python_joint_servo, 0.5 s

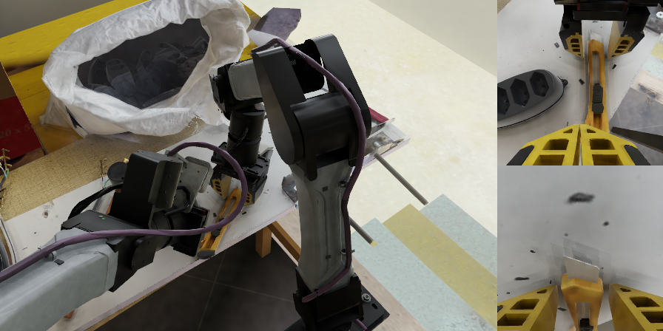R joints -14 110 69 -62 -13 46, 286 -259 13, -14 27 -95, -87 -49 -1, 37. L joints -57 97 62 -13 1 1, 244 -147 98, 35 -57 -74, -85 -53 0, 0. Camera -123 2 701, 51 -37 -78, -59 -81 0
right.servo_j([-0.237, 1.913, 1.212, -1.079, -0.235, 0.800])
right.gripper.move(0.037)
left.servo_j([-0.990, 1.700, 1.086, -0.222, 0.015, 0.014])
left.gripper.move(0.000)

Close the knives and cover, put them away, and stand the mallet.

right.servo_j([-0.244, 1.935, 1.233, -1.106, -0.251, 0.767])
right.gripper.move(0.000)
left.servo_j([-1.042, 1.881, 1.136, -0.065, -0.004, -0.007])
